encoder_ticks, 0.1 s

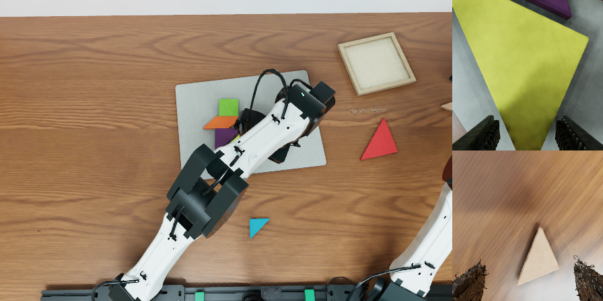R joints -27 142 128 -58 4 20, 482 -526 70, 24 -23 -95, -75 -66 -3, 51. L joints -45 139 119 -75 -15 -113, 354 -33 45, 13 25 -96, 92 -38 2, 33. Camera 31 35 895, 34 3 -94, 0 -100 -3
1742,3660,3501,1389,2096,2277,51,1532,3631,3405,1197,1877,767,33

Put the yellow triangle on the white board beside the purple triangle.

1735,3700,3521,1383,2093,2265,51,1534,3626,3404,1198,1863,755,19
